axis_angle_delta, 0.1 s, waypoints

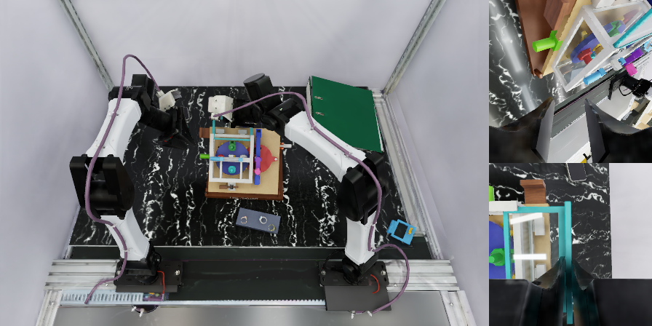R 419 53 248, 43 70 -57, 82 -5 57, 6. L 347 190 205, 15 -63 -76, -2 -78 63, 36. Camera -178 10 968, 51 1 -86, 0 -100 -1

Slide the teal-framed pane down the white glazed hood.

right position: -1.2 0.0 -1.0; rotation: -0.74 -0.24 -0.63 0.5; gripper: 0.0
left position: 0.0 -0.1 0.0; rotation: -0.74 0.44 -0.50 0.5; gripper: 3.6
